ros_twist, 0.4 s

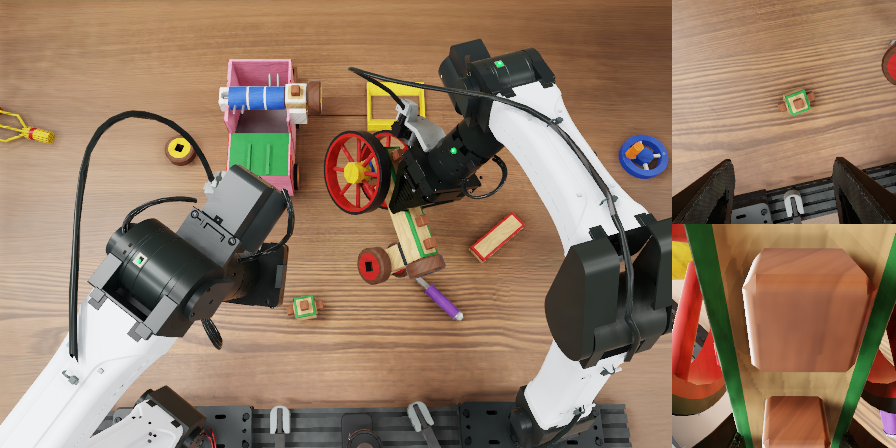R 291 -70 177, -27 53 -81, 30 -75 -59, 31. L 186 118 247, 25 -15 -96, -16 -98 11, 50. Camera 20 23 905, 32 0 -95, -2 -100 -1

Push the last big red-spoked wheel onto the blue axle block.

right_twist: {linear: {x: 0.045, y: -0.039, z: -0.037}, angular: {x: -0.63, y: 0.11, z: -0.33}}
right_gripper: {position: 0.000}
left_twist: {linear: {x: 0.000, y: 0.000, z: 0.000}, angular: {x: 0.00, y: 0.00, z: 0.00}}
left_gripper: {position: 0.050}
